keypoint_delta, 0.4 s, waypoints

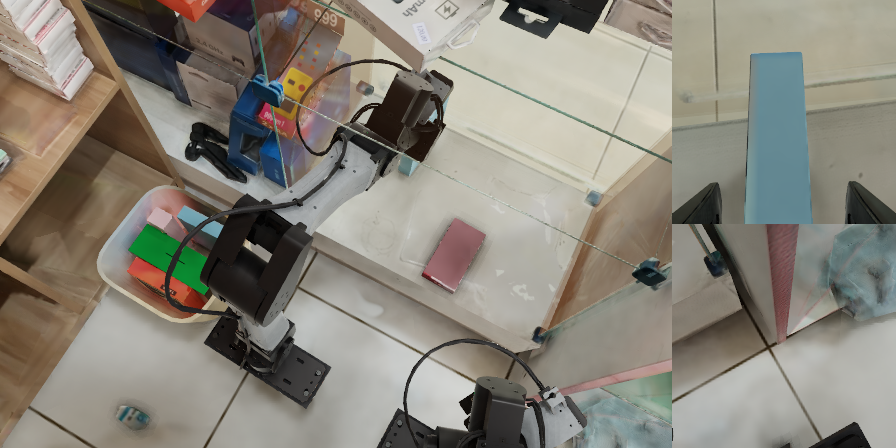R 259 894 36, 50 81 31, 54 -1 -84, 98. L 145 905 527, 43 68 60, 81 0 -59, 53. Camera 1065, 0 94 35, 100 0 0

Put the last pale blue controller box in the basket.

L509507512481502512512502487
